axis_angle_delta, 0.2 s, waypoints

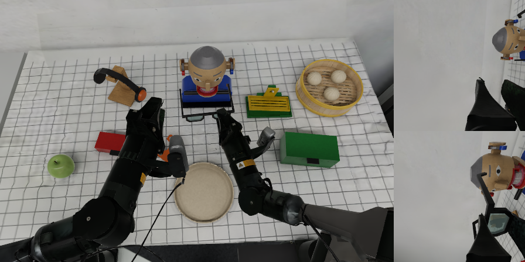R 328 -57 267, 96 28 -1, -1 0 -100, 31. L 265 83 426, 95 -27 -13, -14 -2 -99, 26. Camera 4 3 857, 44 1 -90, -3 -100 -3

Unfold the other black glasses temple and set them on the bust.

right position: 0.9 -0.3 -1.3; rotation: 0.05 -0.43 -0.90 3.3; gripper: 2.0
left position: 0.0 0.0 0.0; rotation: 0.36 -0.44 0.83 0.1; gripper: 2.6
